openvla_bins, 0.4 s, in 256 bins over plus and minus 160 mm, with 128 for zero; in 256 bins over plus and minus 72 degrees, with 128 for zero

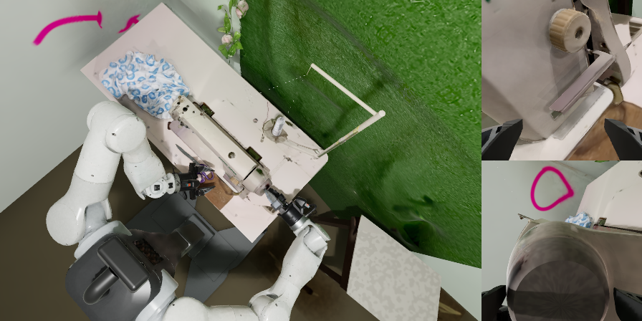R 107 125 967, -67 -72 17, 27 -2 96, 78. L -124 78 1025, 79 -3 61, -1 100 7, 63. Camera 1133, 1 -19 -98

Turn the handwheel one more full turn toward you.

126 127 128 145 146 124 216 117 128 124 128 128 128 255
